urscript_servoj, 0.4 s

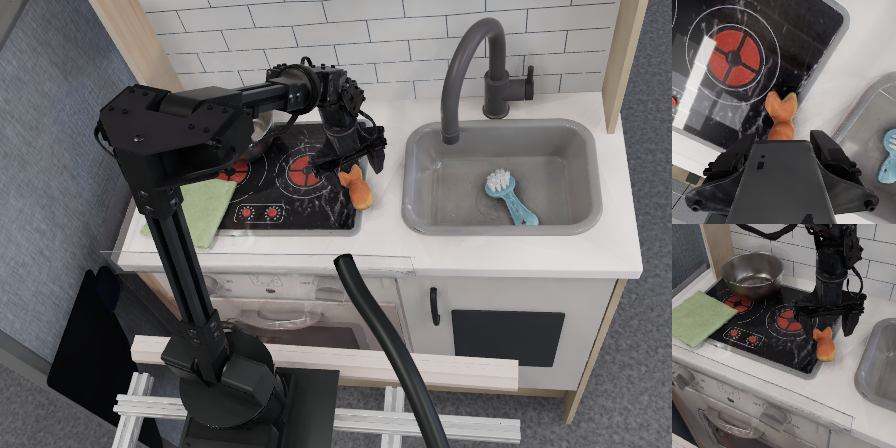R joints -14 15 25 -1 48 -46, 297 -81 116, 4 0 -100, 53 -85 3, 46. Camera -190 -255 764, 52 24 -82, 15 -97 -18
servoj([-0.2381, 0.2574, 0.4434, -0.0260, 0.8329, -0.7997])
rq_move(20)

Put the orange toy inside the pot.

servoj([-0.2453, 0.3529, 0.4696, -0.0282, 0.7278, -0.7976])
rq_move(245)
